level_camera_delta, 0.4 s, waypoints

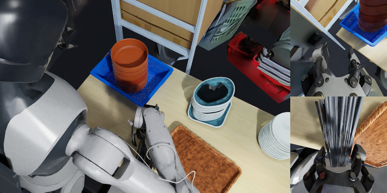R 20 1178 431, 2 100 6, 98 -1 -18, 85. L -340 1067 899, 80 47 37, 21 37 -91, 56. Camera 1277, 0 88 48, 100 0 0

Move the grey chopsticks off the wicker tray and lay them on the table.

R350499573501444501459 L520527485531546511498
